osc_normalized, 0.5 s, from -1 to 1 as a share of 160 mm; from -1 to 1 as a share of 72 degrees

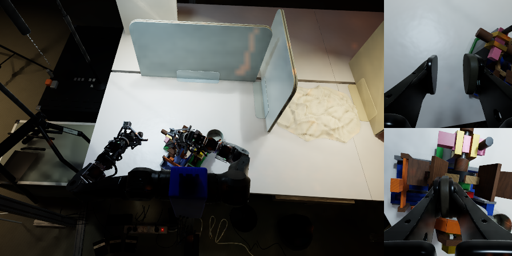R 311 68 202, 32 44 -84, 91 -38 15, 0. L 319 270 238, 67 -19 -72, -10 -98 17, 31. Camera -200 -13 1278, 48 1 -88, 4 -100 1

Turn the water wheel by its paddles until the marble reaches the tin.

[-0.102, 0.056, -0.071, -0.054, -0.065, 0.065, 1.00, 0.000, 0.000, 0.000, 0.000, 0.000, 0.000, 0.26]
